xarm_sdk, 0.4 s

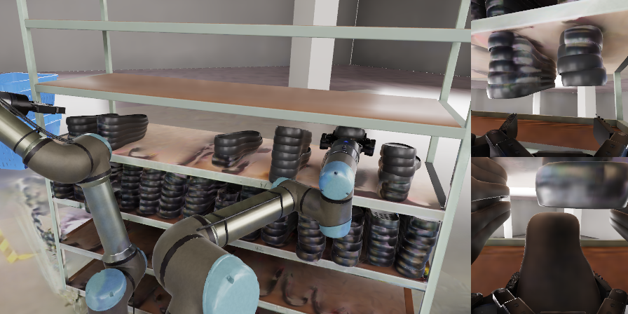R 725 181 1050, 56 82 12, -83 56 1, 82. L -171 668 1048, 75 61 -24, -63 78 0, 87. Camera 162 -731 1319, 22 92 -32, 97 -22 3
right.set_servo_cartesian([724.7, 181.2, 1049.7, 3.3, 83.2, 59.2])
right.set_gripper_position(797)
left.set_servo_cartesian([-170.9, 667.6, 1047.8, -179.0, 76.4, -139.8])
left.set_gripper_position(848)

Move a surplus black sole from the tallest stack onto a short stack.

right.set_servo_cartesian([710.1, 205.0, 1001.9, 14.1, 88.3, 70.8])
right.set_gripper_position(405)
left.set_servo_cartesian([-170.8, 667.7, 1047.6, -178.9, 76.3, -139.7])
left.set_gripper_position(850)
